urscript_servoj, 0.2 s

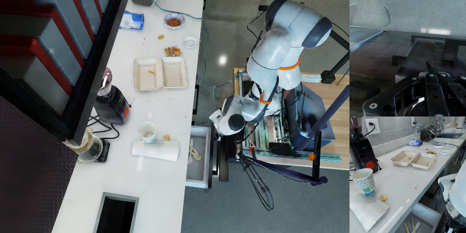R joints 46 0 3 -162 -32 149 78, 231 215 -51, 10 -29 -95, 2 96 -29, 0. Camera 407 732 1114, 5 -45 -89, -100 -9 -1
servoj([0.7985, 0.0078, 0.0488, -2.8228, -0.5533, 2.6057, 1.3566])
rq_move(255)

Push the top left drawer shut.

servoj([0.7780, 0.1055, -0.0038, -2.7534, -0.8987, 2.6639, 1.6050])
